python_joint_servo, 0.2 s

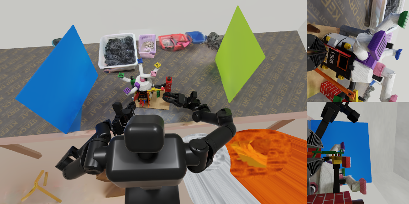R joints 116 -128 -70 -82 -95 -57 61, 441 -117 177, 12 94 32, 99 -13 -1, 17. L joints 7 47 -20 -149 72 27 49, 407 97 144, 86 -34 -38, -23 -92 31, 0. Camera -167 -34 1178, 49 0 -87, -3 -100 -1
right.servo_j([2.019, -2.227, -1.216, -1.434, -1.653, -1.002, 1.059])
right.gripper.move(0.017)
left.servo_j([0.117, 0.815, -0.343, -2.607, 1.250, 0.468, 0.850])
left.gripper.move(0.000)

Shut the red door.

right.gripper.move(0.018)
left.servo_j([0.256, 0.883, -0.195, -2.555, 1.297, 0.355, 0.678])
